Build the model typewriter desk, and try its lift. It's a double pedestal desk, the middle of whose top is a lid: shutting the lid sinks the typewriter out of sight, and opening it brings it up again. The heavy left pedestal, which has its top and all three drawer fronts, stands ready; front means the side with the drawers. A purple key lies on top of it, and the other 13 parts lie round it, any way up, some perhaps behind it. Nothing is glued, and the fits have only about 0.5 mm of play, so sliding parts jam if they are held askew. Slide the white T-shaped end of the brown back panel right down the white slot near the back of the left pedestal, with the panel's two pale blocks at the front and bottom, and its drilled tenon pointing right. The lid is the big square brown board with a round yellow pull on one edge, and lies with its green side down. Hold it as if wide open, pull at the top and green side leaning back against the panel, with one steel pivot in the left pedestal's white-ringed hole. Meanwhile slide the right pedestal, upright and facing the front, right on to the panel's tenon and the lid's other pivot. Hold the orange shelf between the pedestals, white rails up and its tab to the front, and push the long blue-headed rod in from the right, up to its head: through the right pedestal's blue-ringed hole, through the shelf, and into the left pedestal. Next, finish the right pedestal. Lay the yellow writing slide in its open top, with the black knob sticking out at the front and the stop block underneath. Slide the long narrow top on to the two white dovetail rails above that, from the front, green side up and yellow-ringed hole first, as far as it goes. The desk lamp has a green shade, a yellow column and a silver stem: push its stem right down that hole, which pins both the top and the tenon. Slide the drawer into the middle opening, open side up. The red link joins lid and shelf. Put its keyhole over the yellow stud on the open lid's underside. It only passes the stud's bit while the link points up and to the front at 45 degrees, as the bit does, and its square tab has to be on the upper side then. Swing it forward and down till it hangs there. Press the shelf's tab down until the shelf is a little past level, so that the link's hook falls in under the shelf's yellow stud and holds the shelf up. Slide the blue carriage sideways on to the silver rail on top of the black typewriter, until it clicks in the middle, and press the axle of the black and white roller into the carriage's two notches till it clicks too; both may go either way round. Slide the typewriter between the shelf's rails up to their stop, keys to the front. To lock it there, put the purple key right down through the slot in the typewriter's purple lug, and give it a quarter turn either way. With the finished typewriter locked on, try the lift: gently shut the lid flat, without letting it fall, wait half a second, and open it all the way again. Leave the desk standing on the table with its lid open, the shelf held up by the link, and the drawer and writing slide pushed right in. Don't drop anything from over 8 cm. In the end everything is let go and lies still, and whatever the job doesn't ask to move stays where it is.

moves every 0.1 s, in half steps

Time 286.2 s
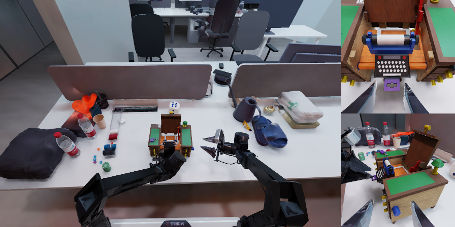C547 R548673359408521534534500594048 L505689354503556582600498497037

L502514498512498500500
L502514498510500501500
L500514502508498501500
L501514508506496503500
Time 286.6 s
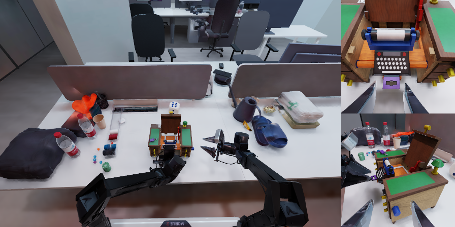C547 R548673359408521534534500594048 L505691353503552585600497498037

L501514510506496503500
L501512508505498503500
L501508504
L498504502
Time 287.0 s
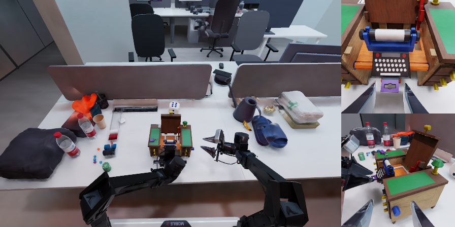C547 R548673359408521534534500594048 L505692355502549587600498499037

L498506500
L498506500
L498504500
L498504500
hold
